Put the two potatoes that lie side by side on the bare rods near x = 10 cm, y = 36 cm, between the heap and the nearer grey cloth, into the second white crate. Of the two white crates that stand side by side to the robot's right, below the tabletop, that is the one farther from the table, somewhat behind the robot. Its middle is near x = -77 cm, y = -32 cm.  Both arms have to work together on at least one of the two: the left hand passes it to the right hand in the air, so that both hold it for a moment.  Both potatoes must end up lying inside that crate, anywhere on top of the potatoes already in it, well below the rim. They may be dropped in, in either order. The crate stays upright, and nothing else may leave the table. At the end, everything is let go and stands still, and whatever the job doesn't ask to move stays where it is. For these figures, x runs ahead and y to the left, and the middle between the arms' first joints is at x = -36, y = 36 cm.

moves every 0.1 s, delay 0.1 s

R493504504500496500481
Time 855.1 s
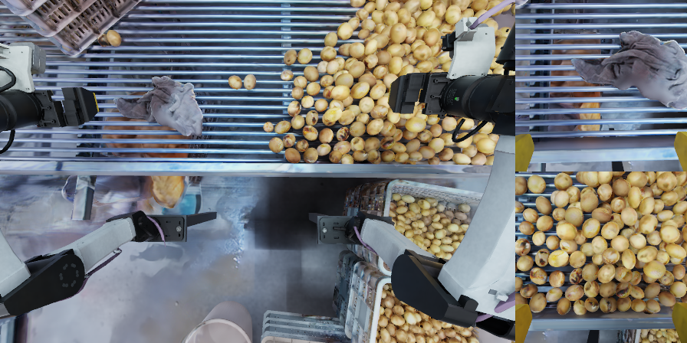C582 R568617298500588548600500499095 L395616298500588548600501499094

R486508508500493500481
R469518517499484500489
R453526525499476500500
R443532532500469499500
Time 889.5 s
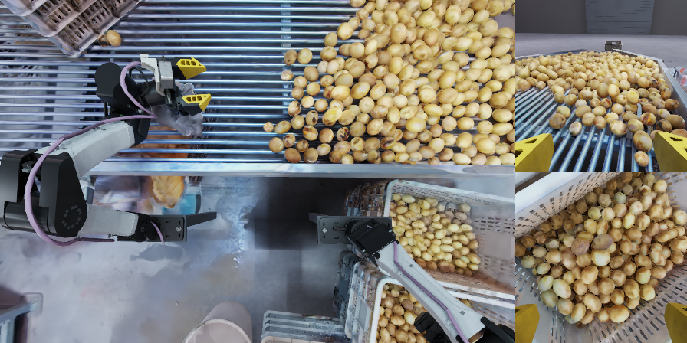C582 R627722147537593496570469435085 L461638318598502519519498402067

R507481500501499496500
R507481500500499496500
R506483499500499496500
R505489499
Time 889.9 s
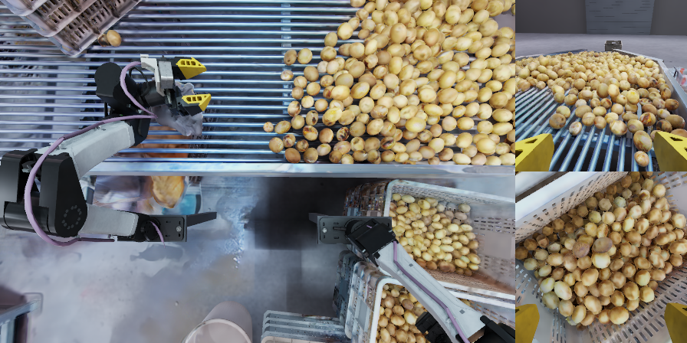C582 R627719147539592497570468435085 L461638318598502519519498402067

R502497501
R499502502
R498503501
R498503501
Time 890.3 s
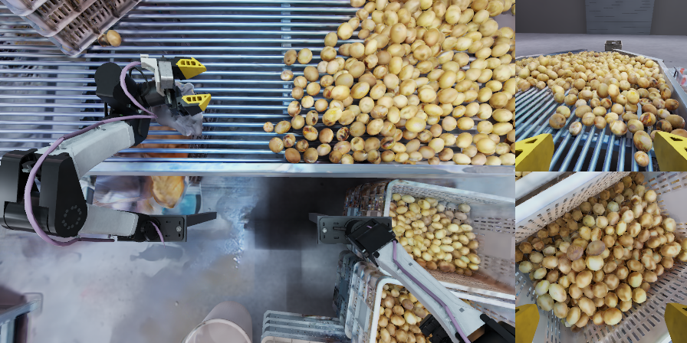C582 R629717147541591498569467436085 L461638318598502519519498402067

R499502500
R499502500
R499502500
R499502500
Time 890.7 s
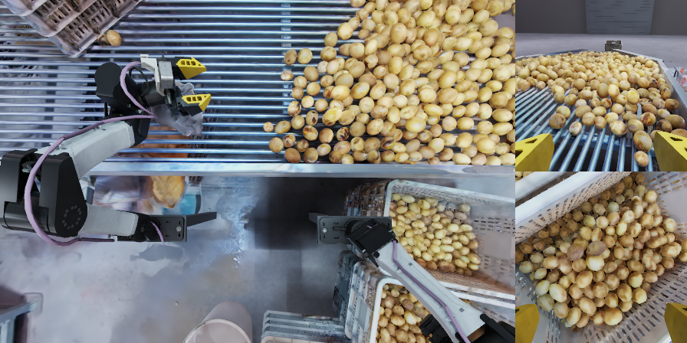C582 R629717147541591498569467436085 L461638318598502519519498402067

R499502500
R499502500
R499502500
R499502500
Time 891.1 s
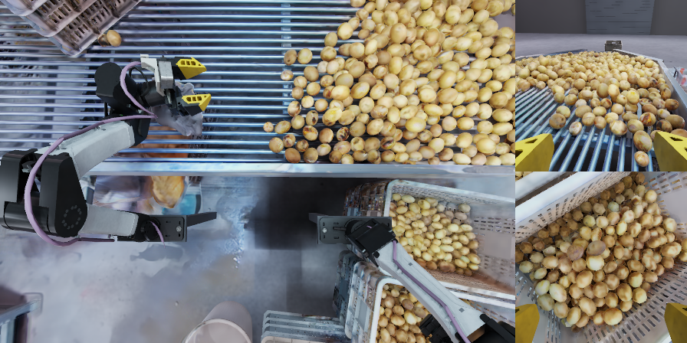C582 R629717147541591498569467436085 L461638318598502519519498402067

R499502500
R499502500
hold
R500502500
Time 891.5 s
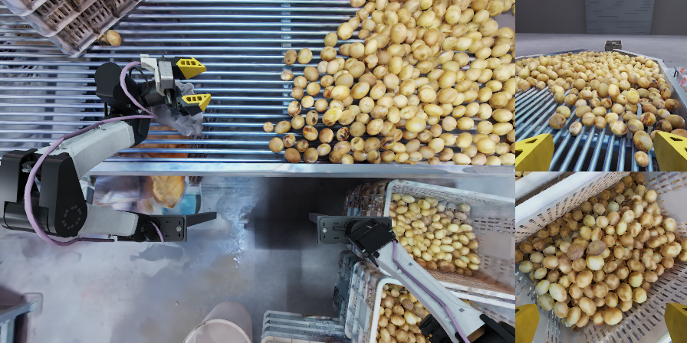C582 R629717147541591498569467436085 L461638318598502519519498402067

R500502501
done
